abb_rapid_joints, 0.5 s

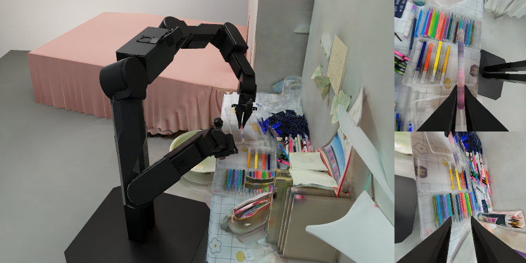R joints -26 35 48 -117 -17 37 51, 451 -42 163, 40 59 -70, 87 1 50, 34. L joints 55 -62 -87 106 67 -23 -38, 433 191 129, 4 -55 -83, -93 -33 17, 11. Torso joints 60. Base. Camera 715 -1204 1067, -27 78 -56, 94 33 0
T_ROB_R: MoveAbsJ [-26.0,35.2,48.0,-117.4,-17.4,36.8,50.5], vmax, fine, tool0;
T_ROB_R: g_MoveTo 34.3;
T_ROB_L: MoveAbsJ [54.9,-61.6,-87.2,106.3,66.8,-23.4,-38.3], vmax, fine, tool0;
T_ROB_L: g_MoveTo 10.9;
Set_torso [60.0];
Set_base [0.0,0.0,0.0];

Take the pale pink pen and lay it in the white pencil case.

T_ROB_R: MoveAbsJ [-26.1,35.2,48.1,-117.3,-17.8,36.9,50.4], vmax, fine, tool0;
T_ROB_R: g_MoveTo 34.9;
T_ROB_L: MoveAbsJ [58.2,-50.7,-87.8,100.6,67.0,-29.6,-41.2], vmax, fine, tool0;
T_ROB_L: g_MoveTo 0.0;
Set_base [0.0,0.0,-0.1];
